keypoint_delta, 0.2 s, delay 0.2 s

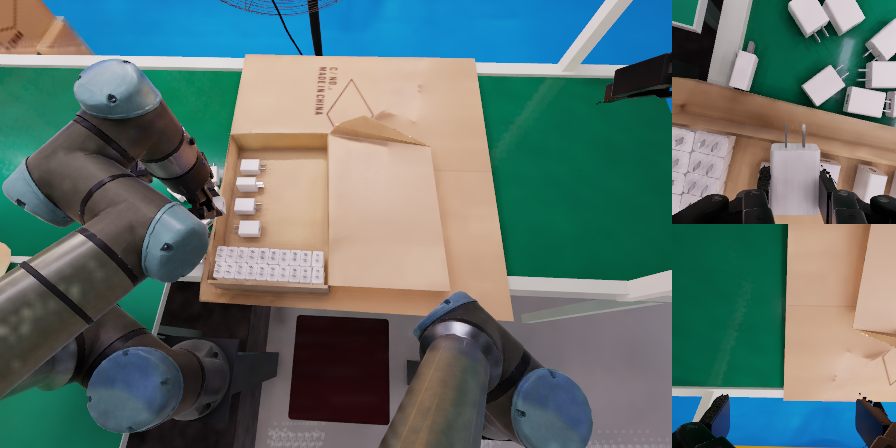R 369 323 290, 3 86 51, -100 1 4, 87. L -259 594 273, 0 100 0, -17 0 98, 34. Camera 750, -2 93 36, 100 2 0

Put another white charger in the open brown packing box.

R500500500504500500496500500 L530520502507501467493501533
